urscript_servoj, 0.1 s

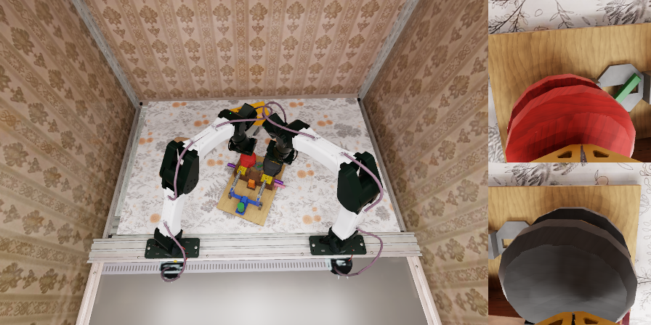R joints 35 101 83 -59 0 57, 309 -94 122, 17 11 -98, -37 -91 -16, 0. L joints -36 122 106 -62 10 -13, 359 15 101, 5 -25 -97, -41 -89 21, 0. Camera -169 16 958, 49 2 -87, -1 -100 -3
servoj([0.6042, 1.7712, 1.4420, -1.0309, 0.0049, 0.9948]) # right
rq_move(255) # right
servoj([-0.6212, 2.1375, 1.8529, -1.0789, 0.1709, -0.2189]) # left
rq_move(255) # left

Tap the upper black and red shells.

servoj([0.6133, 1.7403, 1.4638, -1.0278, 0.0009, 0.9943]) # right
servoj([-0.6245, 2.1296, 1.9948, -1.2388, 0.1664, -0.2214]) # left
